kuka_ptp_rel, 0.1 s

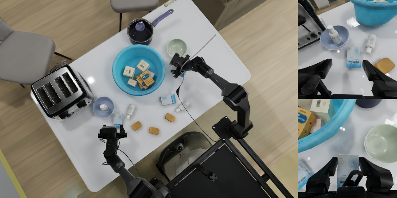R joints 4 123 -99 11 44 -22, 516 -230 75, 38 17 -91, 38 -92 -1, 55. L joints 13 114 -66 -66 33 101, 451 290 81, 60 -33 -73, -59 -80 -13, 80. Camera 299 137 1258, 13 -10 -99, -61 -80 0

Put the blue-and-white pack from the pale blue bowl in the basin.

R: PTP_REL {A1 -0.03, A2 -0.03, A3 0.09, A4 0.02, A5 -0.06, A6 -0.05}
R: GRIP(51.6)
L: PTP_REL {A1 -0.12, A2 -0.02, A3 -0.01, A4 -0.03, A5 -0.22, A6 -0.04}
L: GRIP(80.5)
